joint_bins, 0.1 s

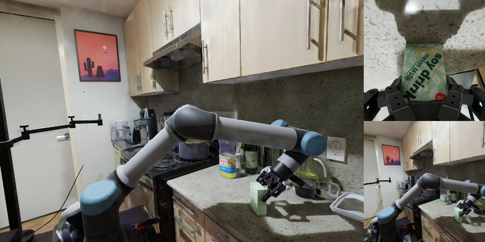R joints -206 -40 52 -57 -93 -2, 596 -152 74, -66 26 -70, -38 -93 1, 62. Camera 21 -655 476, 42 90 -11, 90 -43 -6

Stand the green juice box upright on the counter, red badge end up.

128 128 128 128 128 128 254
